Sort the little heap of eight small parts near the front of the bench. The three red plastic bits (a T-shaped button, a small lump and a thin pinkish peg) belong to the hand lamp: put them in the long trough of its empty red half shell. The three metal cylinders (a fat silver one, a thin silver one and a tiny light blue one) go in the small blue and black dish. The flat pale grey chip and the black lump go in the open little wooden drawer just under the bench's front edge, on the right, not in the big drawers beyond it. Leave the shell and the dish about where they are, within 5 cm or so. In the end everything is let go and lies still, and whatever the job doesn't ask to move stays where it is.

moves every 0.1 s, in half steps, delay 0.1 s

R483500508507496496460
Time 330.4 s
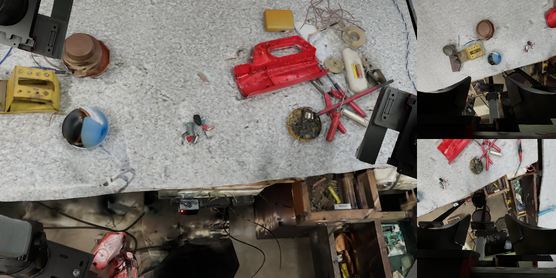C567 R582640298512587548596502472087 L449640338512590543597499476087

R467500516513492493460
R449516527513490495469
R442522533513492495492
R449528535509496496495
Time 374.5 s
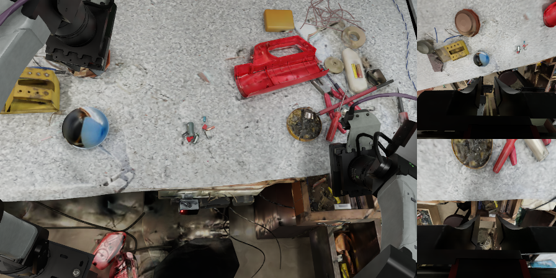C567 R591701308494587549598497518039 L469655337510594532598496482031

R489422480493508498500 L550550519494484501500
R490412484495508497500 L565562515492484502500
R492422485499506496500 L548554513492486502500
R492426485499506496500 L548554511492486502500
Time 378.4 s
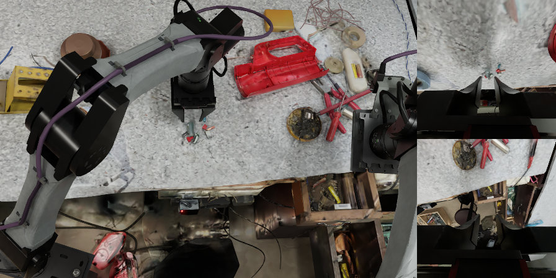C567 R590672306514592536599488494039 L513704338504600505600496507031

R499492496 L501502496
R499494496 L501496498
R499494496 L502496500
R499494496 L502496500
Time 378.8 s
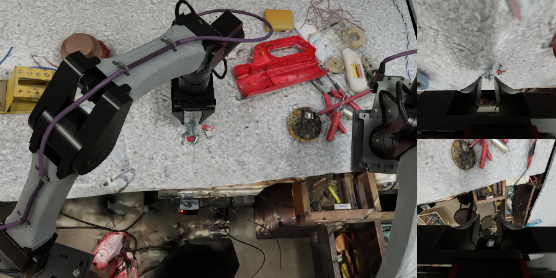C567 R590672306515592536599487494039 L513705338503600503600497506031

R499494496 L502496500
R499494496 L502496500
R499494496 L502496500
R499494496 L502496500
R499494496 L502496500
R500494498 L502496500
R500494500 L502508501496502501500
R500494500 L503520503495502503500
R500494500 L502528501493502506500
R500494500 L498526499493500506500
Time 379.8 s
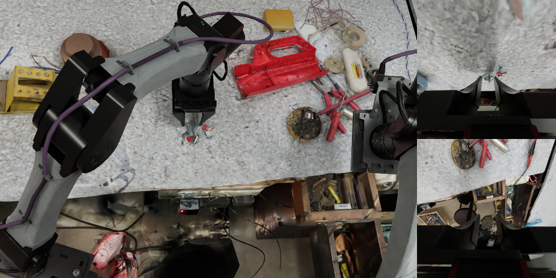C567 R590671306515592535599487494039 L514708338502600501600498506031

R500494500 L497520497493500506500
R500494500 L498516499495500505500
R500494500 L498506500497500503495
R500494502 L498500500499500502495
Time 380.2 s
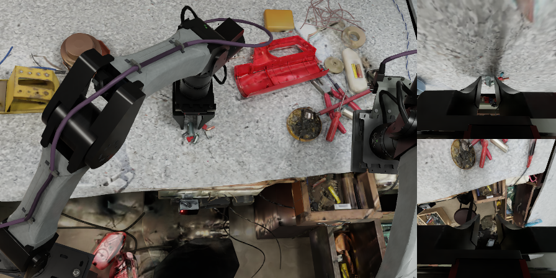C567 R590671306515592535599487494039 L513711337500600498600500505030

R500494502 L498500500499500502495
R500496500 L496500501500500502495
L496500501500500502495
L494500501500500502495
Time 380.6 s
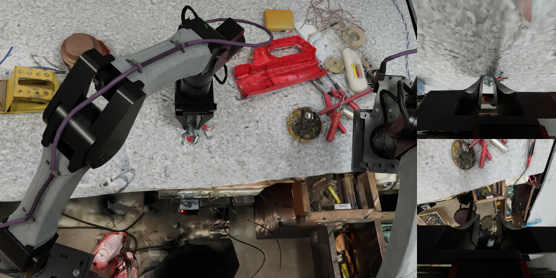C567 R590671306515592536599487493039 L514711337500600498600500505023

L494500499500500502495
L494500501500500502495
L494500501500500502495
L494500501500500502495
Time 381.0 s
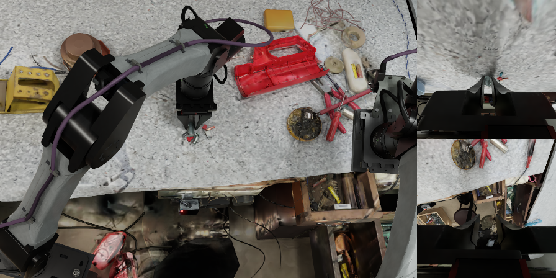C567 R590671306515592536599487493039 L514711337500600498600500505016

L494500501500500502495
L494500501500500502495
L494500499500500502495
L496500499500500502495
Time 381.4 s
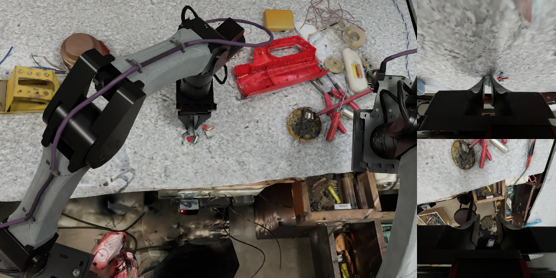C567 R590671306515592536599487493039 L514711337500600498600500505014

L494482499499500504508
L493464498497500505500
L495444497495500505500
L493432496495498505500
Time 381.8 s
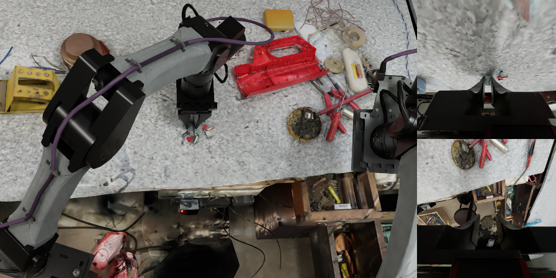C567 R590671306515592536599487493039 L514709338500600498600500505014

L489436490494498508500
L484444483492498508500
L484468485492498508500
L486488487494498508500
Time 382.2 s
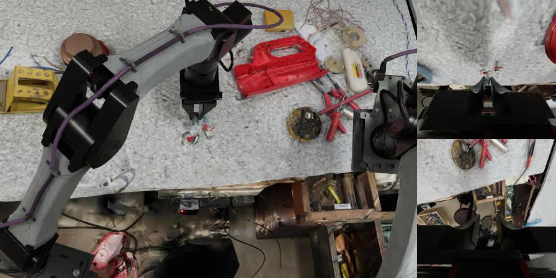C567 R590671306515592536599487493039 L515700339501600498600499505014

L487500491495498505500
L490502492497498505500
L490500492
L490500492
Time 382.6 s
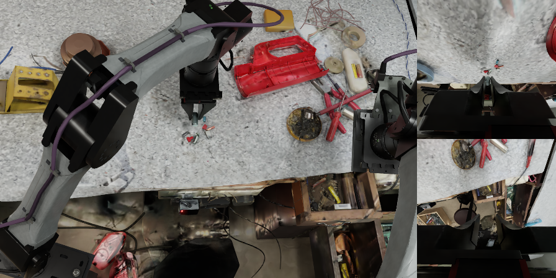C567 R590671305515592536599487493039 L515700338500600497600500505014

L492500492
L490502492
L490500492
L492500492
L490500492
L492500492
L492500492
L490500492
L490500492
L492500492
L466480494500512502500
L440458498506524499500
L414454492508532498500
L407440498513534495500
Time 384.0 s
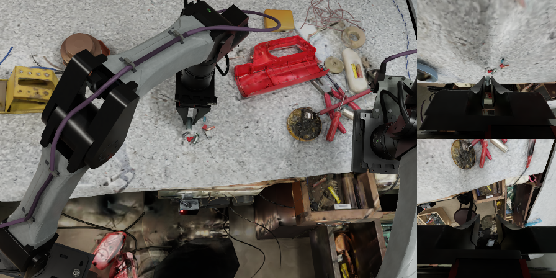C567 R590671305515592536599487494039 L510701335497600494600503497014

L411440506517532492500
L415454507517534492500
L412470503513534495500
L407476500514536497500
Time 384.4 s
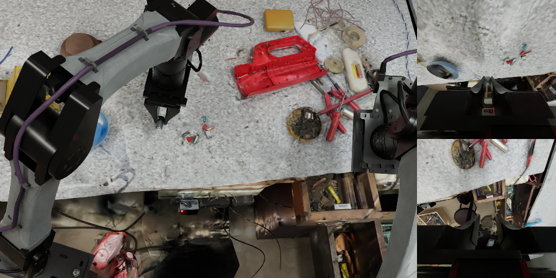C567 R590671305515592536599487494039 L496696333498600495598501482014

L436476508514526497500
L436474508516528496500
L430476507516532496500
L420480501514532499500
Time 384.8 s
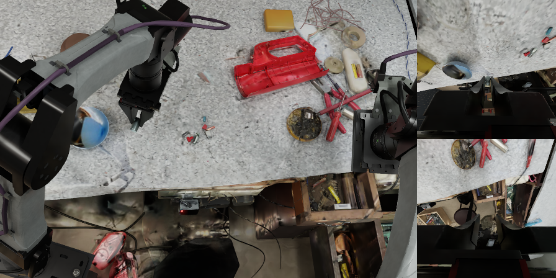C567 R590671305515592536599487494039 L485696331498600495595500468014

L414480503514536499500
L417484504516542498500
L420496503514548499500
L429504505514552499500
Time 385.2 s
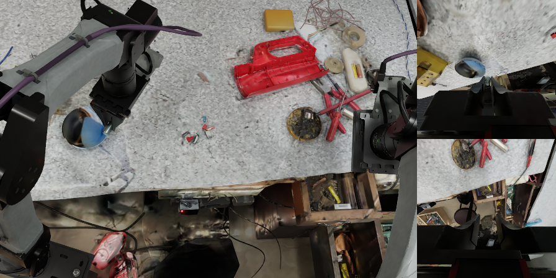C567 R590671305515592535599487494039 L472696329499600495588499452014

L449512511514554499500
L464518513516554496500
L479520515512542497500
L487516515510530498500
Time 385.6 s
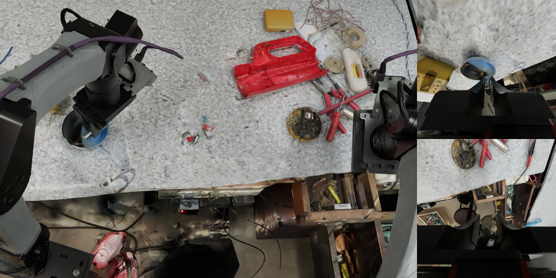C567 R590671305515592535599487494039 L465701327498600495573498432014

L494512518510520498500
L497514511506514501500
L496516507504510501500
L495512505502506501500
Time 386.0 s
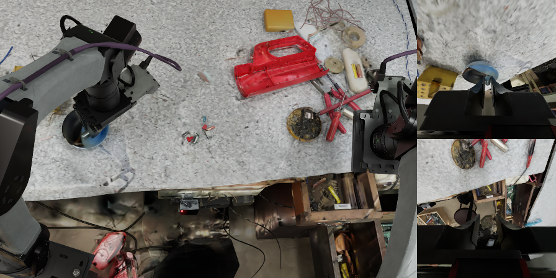C567 R590671305515592535599487494039 L464704328499600497565498424014

L495514503
L495516503
L495516503
L497512503
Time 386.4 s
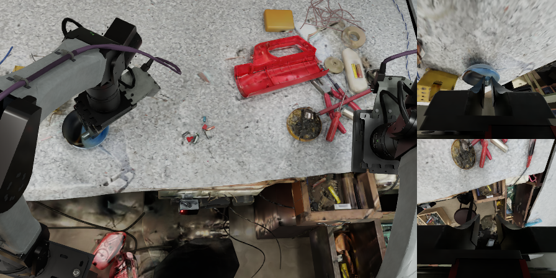C567 R590671305515592535599487494039 L464706329499600496563498423014

L500508502
L499504502504500499514
L498502500502500500510
L498502500502500501506
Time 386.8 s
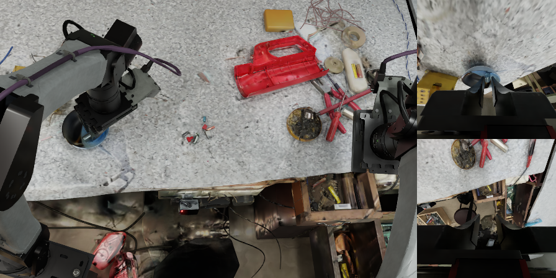C567 R590671305515592535599487494039 L464707329499600497563498422021

hold
hold
hold
hold
hold
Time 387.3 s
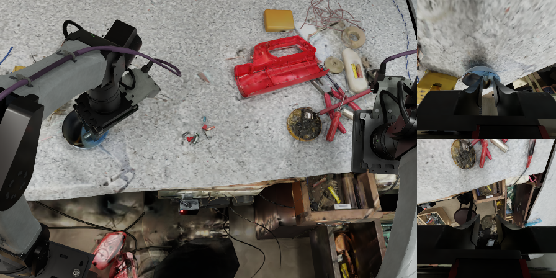C567 R590671305515592535599487494039 L464707329499600497563498422024

hold
hold
hold
hold
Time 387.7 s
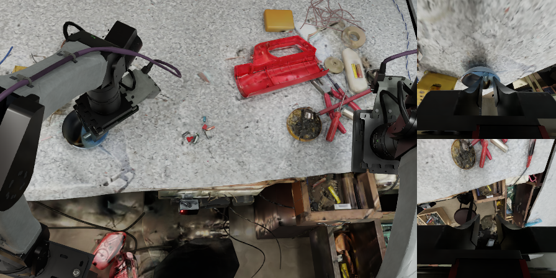C567 R590671305515592535599487494039 L464707329499600497563498422024

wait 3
L504454501505496497500
L509410502509494496500
L535402502507506496518
L562408501505518497518
L571436489496526501512
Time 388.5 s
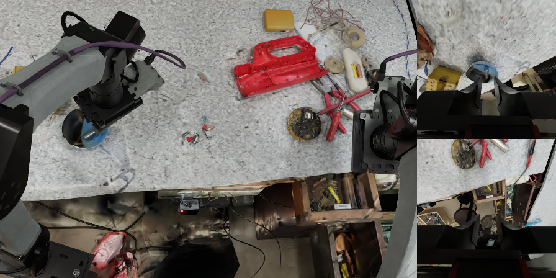C567 R590671305515592535599487494039 L468699331501600503561502421036

L571464478491528504500
L570482483489528507500
L575496486489528507500
L553498491491520506500
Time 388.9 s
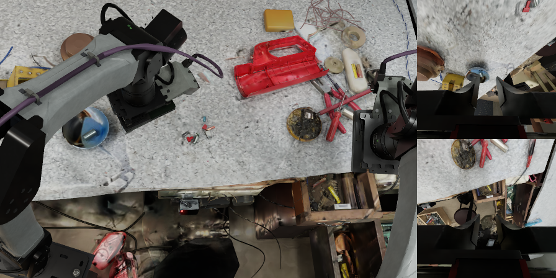C567 R590671305515592535599487494039 L482693330502600504547502412042

L554498495493522506500
L559496498493524506500
L576500500493532506500
L559500496493526506500
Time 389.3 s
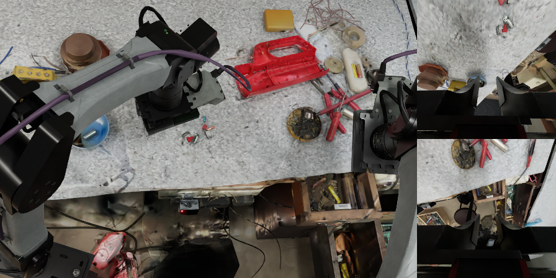C567 R590671305515592535599487494039 L494694330502600503536502407042

L554498495493528506500
L557494496496530507500
L565494498497532505500
L571502495497542505500
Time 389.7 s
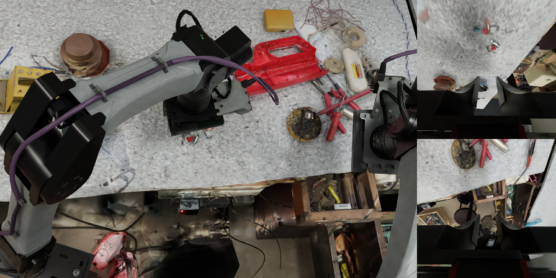C567 R590671305515592535599487494039 L506694331502600503522502402042

L566508492496546507500
L562518501499548504500
L553524505500546502500
L539522509502540500500
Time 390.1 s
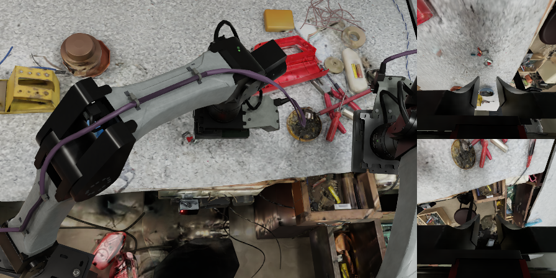C567 R590671305515592535599487494039 L518696330503600503500503400042

L525516510503538495500
L518510508506540492500
L512518505504532493500
L506518501503522495500
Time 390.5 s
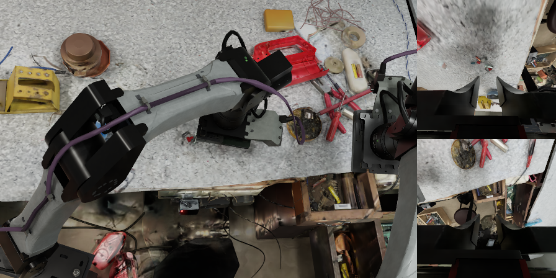C567 R590671305515592535599487494039 L520700329502600503482503402042

L514502507504512491500
L515498509502508491500
L512498505501506496500
L506504501
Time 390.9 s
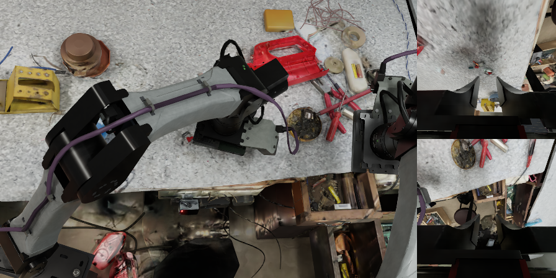C567 R590671305515592535599487494039 L520703329502600503477504403042

L504510499498504500500
L502514500
L502512500496502501500
L502512500
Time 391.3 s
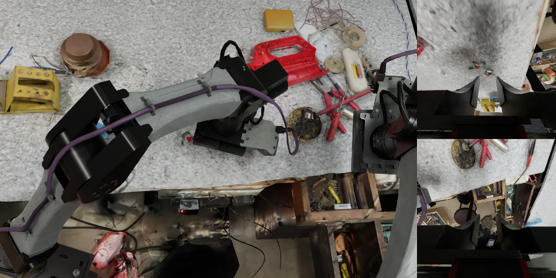C567 R590671305515592535599487494039 L520703329502600503476504403042

L502512500
L502512500
L502512500
L502512500
L502510500
L502508501
hold
L502498501
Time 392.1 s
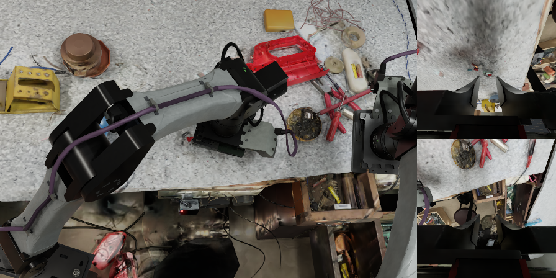C567 R590671305515592535599487494039 L520705329501600502476502403042

L503498503
L502498501
L503498503
L503498503
L502498501
L502498501
L502498501
L503498503
L505508505
L508518506498502500500
L507516504
L507518504
L507514504498500500500
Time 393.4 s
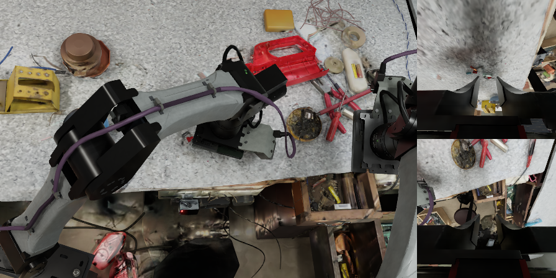C567 R590671305515592535599487494039 L520708329499600501475501403042

L507510504
L504514501
L505512503498500500500
L504512501
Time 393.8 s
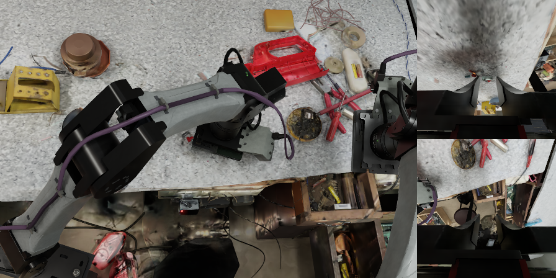C567 R590671305515592535599487494039 L520710329497600500475499403042

L502508501
L505500503
L505500503
L505500503
L505500503
L505500503
L505500503
L505498503
L504500501
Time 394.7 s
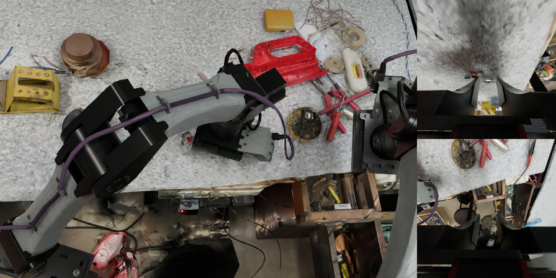C567 R590671305515592535599487494039 L520711329497600500475499403042

hold
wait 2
L502500500500500498495
L502500500500500498495
L502500500500500498495
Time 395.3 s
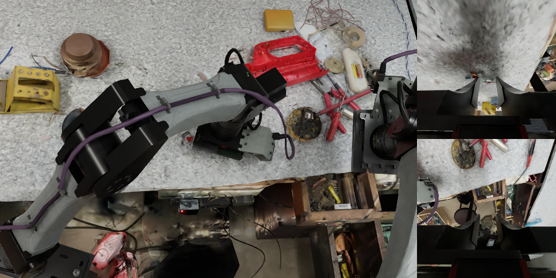C567 R590671305515592535599487494039 L520711329497600500475499403039

L502500500498500500495
L502500500498500500495
L502500500500500500495
L500500498498500500495
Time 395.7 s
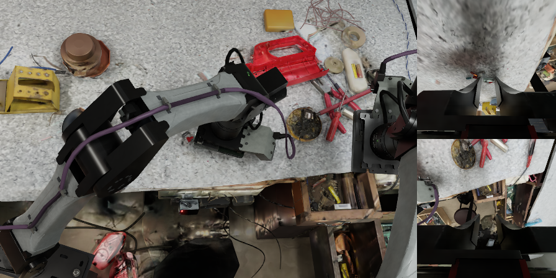C567 R590671305515592535599487494039 L521711329498600500475499403033

L498500499498500500495
L498500499498500500495
L499500496500500500495
L499500496500500500495
